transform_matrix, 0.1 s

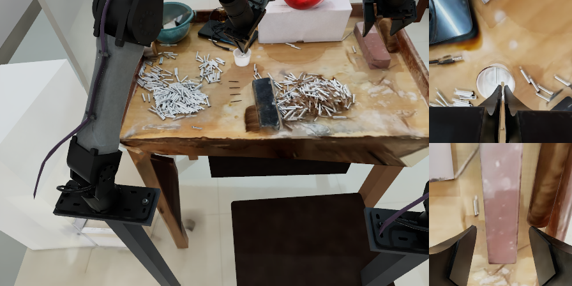R 548 -295 67, 46 5 -89, 9 -100 -1, 67. L 474 61 55, 45 -25 -86, -54 -84 -4, 3. Camera -253 2 559, 60 15 -79, 14 -99 -8
right matrix: 0.885 0.094 0.457 0.548 0.080 -0.996 0.049 -0.295 0.459 -0.006 -0.888 0.067; gripper: 0.067
left matrix: 0.710 -0.544 0.446 0.474 -0.487 -0.838 -0.247 0.061 0.509 -0.041 -0.860 0.055; gripper: 0.003

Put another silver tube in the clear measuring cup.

right matrix: 0.885 0.092 0.457 0.547 0.079 -0.996 0.047 -0.295 0.460 -0.006 -0.888 0.067; gripper: 0.068
left matrix: 0.708 -0.521 0.476 0.485 -0.462 -0.852 -0.246 0.063 0.534 -0.046 -0.844 0.051; gripper: 0.000
